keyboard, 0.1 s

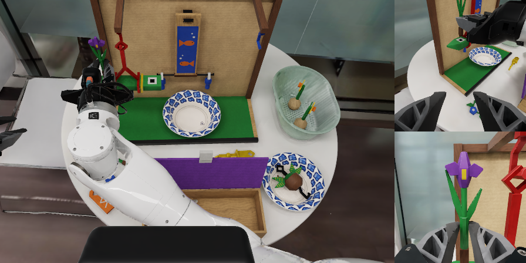R -185 556 531, -7 1 100, 100 -1 7, 7. L -336 576 366, 58 47 67, 76 0 -65, 30. Camera 847, 5 84 54, 100 -6 0

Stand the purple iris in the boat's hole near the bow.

R> d1 r1 w1 x7
